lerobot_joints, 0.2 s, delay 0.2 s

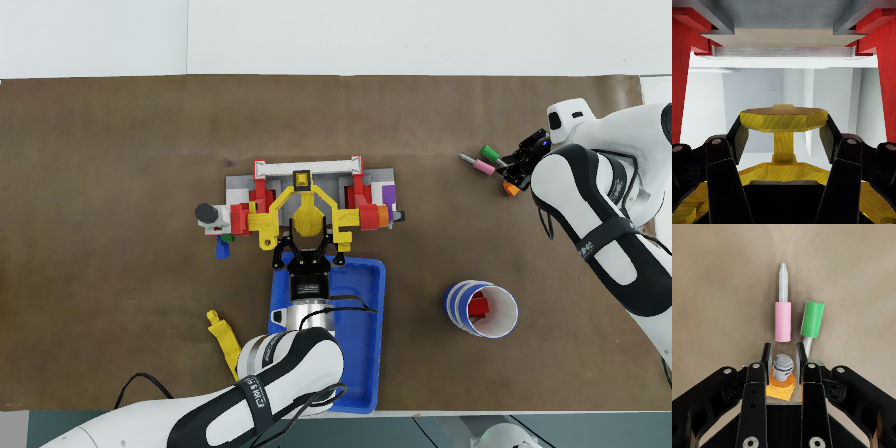R joints 0 24 -3 -102 20 132 -74, 681 -377 64, 12 23 -96, 88 -48 -1, 27. L joints 7 19 -59 -134 123 113 39, 551 61 123, 97 4 -23, -5 100 0, 64. Camera 459 2 858, 12 0 -99, -1 -100 0
{"right_j1.pos": 0.1, "right_j2.pos": 23.7, "right_j3.pos": -2.7, "right_j4.pos": -102.2, "right_j5.pos": 19.5, "right_j6.pos": 132.0, "right_j7.pos": -73.8, "right_grip.pos": 30, "left_j1.pos": 6.6, "left_j2.pos": 18.7, "left_j3.pos": -59.2, "left_j4.pos": -133.5, "left_j5.pos": 123.2, "left_j6.pos": 113.0, "left_j7.pos": 39.2, "left_grip.pos": 73}

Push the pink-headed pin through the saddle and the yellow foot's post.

{"right_j1.pos": 0.6, "right_j2.pos": 25.1, "right_j3.pos": -2.3, "right_j4.pos": -103.6, "right_j5.pos": 19.7, "right_j6.pos": 135.5, "right_j7.pos": -73.9, "right_grip.pos": 31, "left_j1.pos": 6.6, "left_j2.pos": 18.7, "left_j3.pos": -59.2, "left_j4.pos": -133.5, "left_j5.pos": 123.2, "left_j6.pos": 113.0, "left_j7.pos": 39.2, "left_grip.pos": 27}
